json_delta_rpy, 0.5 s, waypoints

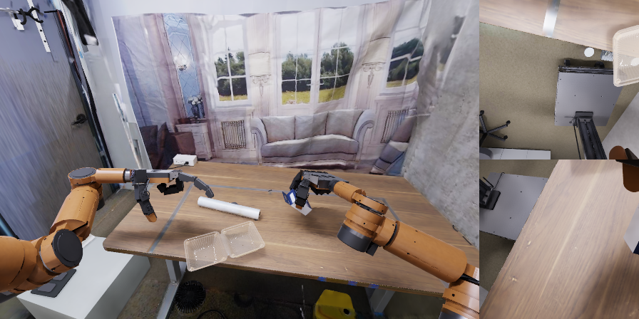R 755 -248 140, -22 37 -90, -84 41 37, 56, tips -86 -65 155, -124 -146 142, -96 -161 142, -37 -90 43, -19 -109 36. L 603 224 224, -64 -15 -76, 60 -71 -36, 151, tips -95 46 167, -184 208 114, -160 232 110, -37 91 42, -18 109 35. Base. Camera 87 -1 695, 88 0 -47, 0 -100 1

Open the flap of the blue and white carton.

{"right": {"position": {"x": -33.7, "y": 74.3, "z": 24.4}, "rotation": {"roll": 40.7, "pitch": 14.4, "yaw": -4.3}, "grip": 0.36, "thumb": {"thumb_x": 0.0, "thumb_y": -0.3, "thumb_z": -0.2}, "index": {"index_x": -0.4, "index_y": -0.4, "index_z": 0.0}, "middle": {"middle_x": -0.4, "middle_y": -0.5, "middle_z": 0.0}, "ring": {"ring_x": -0.7, "ring_y": -0.4, "ring_z": -1.2}, "little": {"little_x": -0.6, "little_y": -0.4, "little_z": -1.2}}, "left": {"position": {"x": 0.1, "y": 0.1, "z": -0.1}, "rotation": {"roll": 0.1, "pitch": 0.0, "yaw": -0.1}, "thumb": {"thumb_x": 0.4, "thumb_y": -0.1, "thumb_z": 0.0}, "index": {"index_x": 1.4, "index_y": -1.0, "index_z": 1.6}, "middle": {"middle_x": 1.2, "middle_y": -1.0, "middle_z": 1.5}, "ring": {"ring_x": -0.3, "ring_y": 0.3, "ring_z": -0.5}, "little": {"little_x": -0.2, "little_y": 0.2, "little_z": -0.4}}}
